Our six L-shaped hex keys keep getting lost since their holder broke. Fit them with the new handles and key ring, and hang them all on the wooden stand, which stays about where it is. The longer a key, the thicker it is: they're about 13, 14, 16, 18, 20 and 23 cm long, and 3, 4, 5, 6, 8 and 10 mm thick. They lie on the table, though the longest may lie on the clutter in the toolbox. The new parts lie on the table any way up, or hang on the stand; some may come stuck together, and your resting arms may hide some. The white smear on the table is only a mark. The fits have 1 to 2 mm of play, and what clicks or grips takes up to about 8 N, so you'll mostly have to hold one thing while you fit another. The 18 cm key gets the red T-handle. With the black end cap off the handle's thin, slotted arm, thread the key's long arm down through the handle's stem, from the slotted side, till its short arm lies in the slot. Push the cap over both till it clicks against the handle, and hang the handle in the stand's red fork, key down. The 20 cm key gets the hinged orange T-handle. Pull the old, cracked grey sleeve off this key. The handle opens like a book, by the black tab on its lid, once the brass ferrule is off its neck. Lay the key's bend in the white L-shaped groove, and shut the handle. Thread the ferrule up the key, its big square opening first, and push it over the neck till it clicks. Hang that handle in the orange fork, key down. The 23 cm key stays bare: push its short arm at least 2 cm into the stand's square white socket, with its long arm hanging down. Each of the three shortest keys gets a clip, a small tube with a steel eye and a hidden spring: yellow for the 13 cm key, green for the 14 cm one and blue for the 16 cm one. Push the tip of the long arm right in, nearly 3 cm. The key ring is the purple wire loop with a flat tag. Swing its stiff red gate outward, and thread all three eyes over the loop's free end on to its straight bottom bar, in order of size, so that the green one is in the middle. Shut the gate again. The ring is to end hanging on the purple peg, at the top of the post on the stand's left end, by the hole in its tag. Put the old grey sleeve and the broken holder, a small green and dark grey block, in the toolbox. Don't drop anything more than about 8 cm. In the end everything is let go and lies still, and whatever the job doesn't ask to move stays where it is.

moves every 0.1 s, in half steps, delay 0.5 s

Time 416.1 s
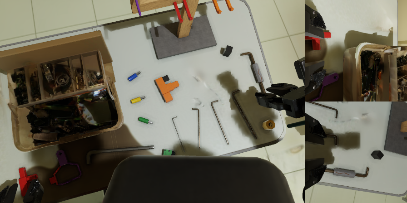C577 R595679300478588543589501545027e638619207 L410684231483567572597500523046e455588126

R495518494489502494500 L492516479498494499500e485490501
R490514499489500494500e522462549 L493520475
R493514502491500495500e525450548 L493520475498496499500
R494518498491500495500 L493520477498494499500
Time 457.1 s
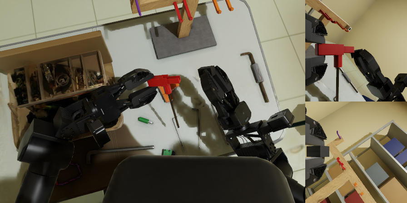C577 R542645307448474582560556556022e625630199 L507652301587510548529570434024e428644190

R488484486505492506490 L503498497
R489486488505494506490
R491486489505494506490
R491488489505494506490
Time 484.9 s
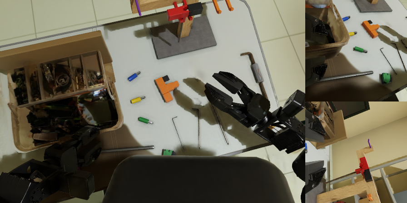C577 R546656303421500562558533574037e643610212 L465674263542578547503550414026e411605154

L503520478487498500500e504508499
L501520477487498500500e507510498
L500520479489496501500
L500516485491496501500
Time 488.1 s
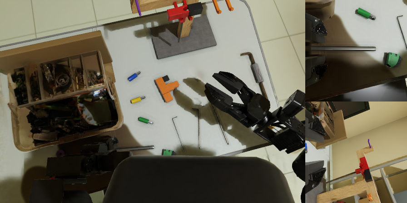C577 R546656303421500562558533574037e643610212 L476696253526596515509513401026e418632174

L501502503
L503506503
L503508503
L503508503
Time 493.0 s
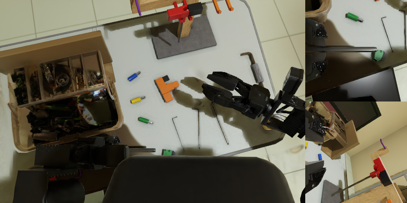C577 R543659303412514545546548574037e649598228 L479684254534594506501507400014e415632181

R496504499490492499500 L501470509501510496490e477480526
R496504501490490499500 L505468512501514496490e473478533
R495504503490490497500 L504468514503516497490
R496506501489490496500 L504470514503516497490
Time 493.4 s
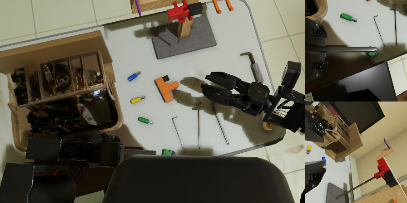C577 R543659303410518540543553573037e650595231 L479678254539592502495504400014e411629185

R496504501490490499500 L503474511503514497490
R496506501488490498500 L507476519505516497490e480478538
R496508501484488497500e495486534 L509478524506520500490e477474547
R494506500484486497500 L504480527510522503490
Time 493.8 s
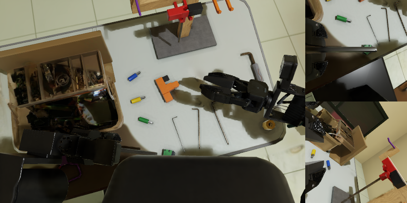C577 R542660303408521533539558572037e650593236 L480672255541591498487504401014e408627189

R496504505490490499500 L505486518506516500490
R496508501488490498500 L508490519506516500490
R495512496484488497500 L514492523510520501490e492486539
R493512496482486496500 L516490528512522502490e487480546
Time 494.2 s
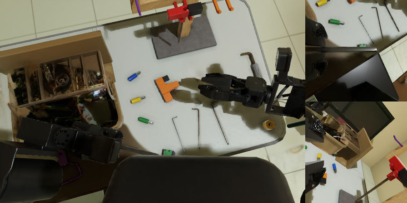C577 R540661302406525524535564568037e649590241 L482668257543590495476506403014e406626195

R497510497489492496500 L507494517508514502490
R499512496490492497500 L512496516506514502490
R495512494485490500500 L520498517508518501490
R495514494484488497500 L524498522510518501490e502494539
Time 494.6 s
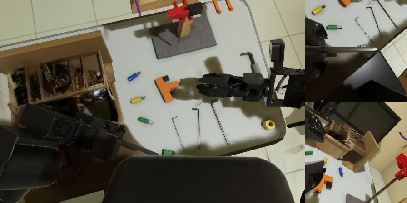C577 R539662302405528513530571564037e647586251 L483666261542591494463510407014e405624201

R497514495486490498500 L522498517508516501490e497486537
R497512495488492498500 L520500515508516501490
R496514492488492498500 L523502514508514501490
R494514492488492498500 L529504514508514501490
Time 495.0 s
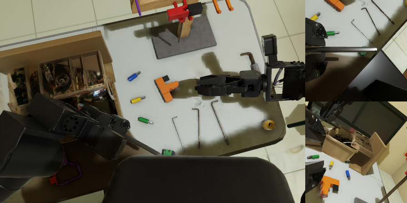C577 R538664301405530504526577559037e643581260 L485665265540592494453515413014e404622208

R496514492488494498500 L530504512506514500490e508496534
R496514492488494498500 L528504511506514500490e506492535
R497508495492496498500 L516500509506510502490
R497508495494496498500 L518502508504508499490
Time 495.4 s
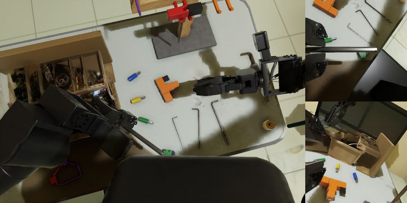C577 R537666299405531494523582552037e638578269 L490666269539592495444519420014e405622214

R497510495492496499500 L525504508506510500490
R496512492490494499500 L529506507506512500490e508498528
R497514491490494499500 L529506507506512500490e507494530
R497512491490494499500 L527506508506510500490
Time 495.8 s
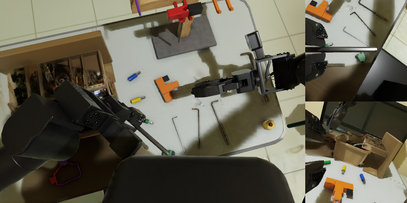C577 R536669298406531487522586546037e633578275 L495667271538592495437522426014e407623220

R497514491490496499500 L529506507506510500490
R497510495492496499500 L523504505504510499490
R498510493492496499500 L523504507506510500490
R496510492492496499500 L525506508506510500490
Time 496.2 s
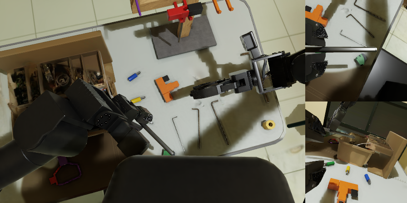C577 R535671296406530482521588542037e630578278 L500668272538593496432525431014e409623224

R497512491490496499500 L530508505506510500490e511496525
R496512492490494499500 L529508507507510498490e509494524
R496512492490494499500 L527508508508510501490
R496512492492496499500 L529508507506510500490
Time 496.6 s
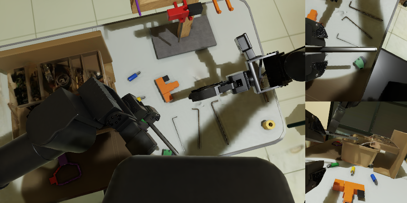C577 R534673294407529477520591536037e626579282 L504670274537593497428527436014e411624228

R498512493492496499500 L528506505506510500490
R499506496 L525506506506508500490
L528508505507510498490
L530508505507510498490
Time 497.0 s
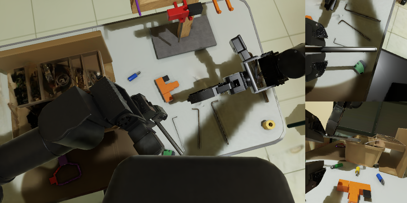C577 R533675292408528471519593531037e622580285 L510672275537593498424530442014e414625231

L528508505506510500490
L530508505508510501490
L530508505509508499490
L526506504507508498490
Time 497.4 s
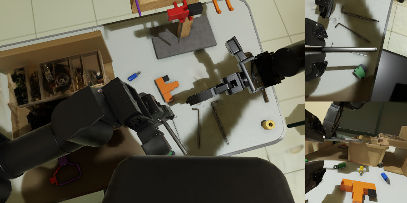C577 R533677291409527468519594527037e619582288 L515674276537593500420532448014e417626235

L518504502504506499490
L518502504504506499490
L520504504504506499490
L520504504504506499490
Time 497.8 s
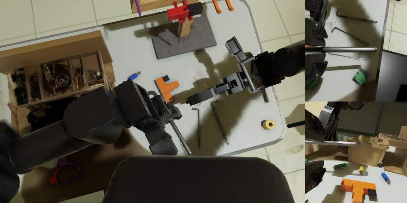C577 R533677291409527468519594527037e619582288 L520677277537593502417534455014e421627237

L518502504504506499490
L516502503504506499490
L514502502504504499490
L514502502504504499490
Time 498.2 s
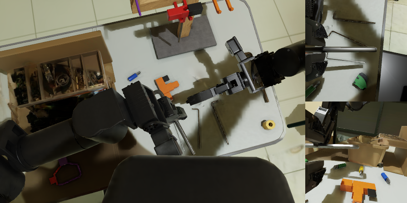C577 R533677291409527468519594527037e619582288 L524678277538593503416536459014e423628239

L512500502
L512500502503504499490
L511500504
L511500504503504499490
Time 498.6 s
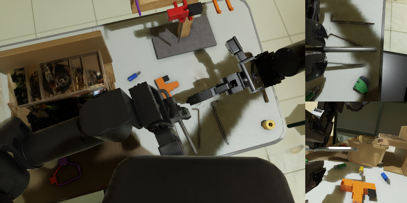C577 R533677291409527468519594527037e619582288 L527680278538592504415537463014e425629240

L511500504504504499490
L512500502504504499490
L512500502
L512500502503504499490
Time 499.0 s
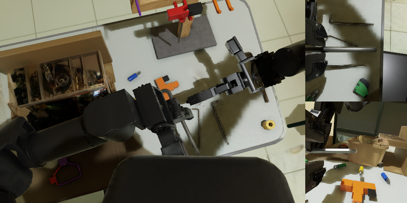C577 R533677291409527468519594527037e619582288 L529681278538592505414537465014e426629241

L511498504
L510498503504504499490
L508498502
L506498500
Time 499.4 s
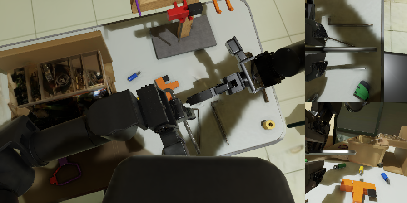C577 R533677291409527468519594527037e619582288 L531681278538592505413538468014e428630242

L504496501
L504496501
L502496501
L502496501
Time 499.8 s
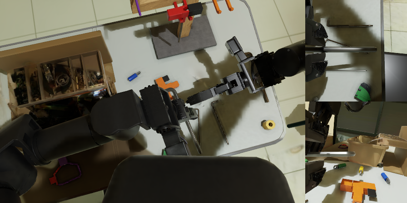C577 R533677291409527468519594527037e619582288 L532682279539592506413539470014e429630243

L502496501
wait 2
R491508495
R484514491499498502500
R484516491
R489512494499496502500
R489508496
R488504498
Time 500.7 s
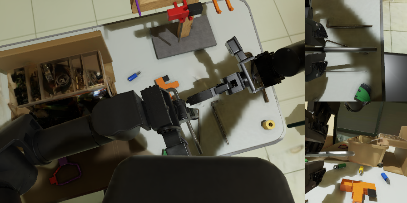C577 R533677291409527468518595527037e619582288 L533682279539592506413539471014e429630243

R489504496
R489504496
R487504494
R489502494
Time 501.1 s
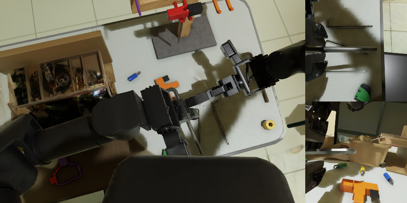C577 R530679289409525466517595526037e617585289 L533682279539592507413539471014e429630243

R493502496500500500463
R496500499500500500463
R496500499500500500472
R498500499501500498490
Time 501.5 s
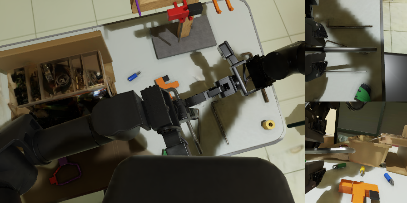C577 R528680289409526466517595526037e615585290 L533682279539592507413539471014e429630243

R498500499501500498490
R498500499500500500490
hold
hold
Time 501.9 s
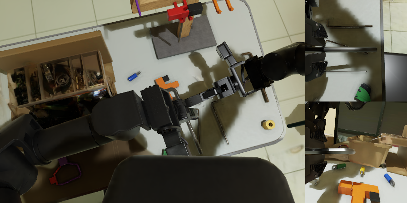C577 R527680288409525466517595526011e615586290 L533682279539592507413539471014e429630243

hold
hold
L502500501500500500516
L502500501500500500516
